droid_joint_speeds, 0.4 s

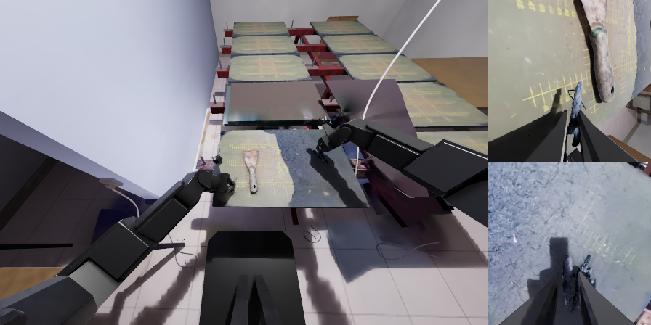R joints -41 46 58 -70 -60 8 56, 606 -333 51, 26 14 -96, 45 -89 -1, 23. L joints 6 -27 -38 103 63 23 -57, 429 79 33, 18 -60 -78, -16 -80 58, 11. Torso joints 16. Base. Camera 217 23 573, 52 1 -86, -1 -100 -2

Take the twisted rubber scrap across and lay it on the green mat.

[-0.03, -0.02, 0.01, 0.00, 0.00, 0.00, 0.00, 0.76, -0.02, 0.00, -0.02, -0.03, 0.00, 0.00, 0.00, 0.95, 0.000, 0.000, 0.000, 0.000]
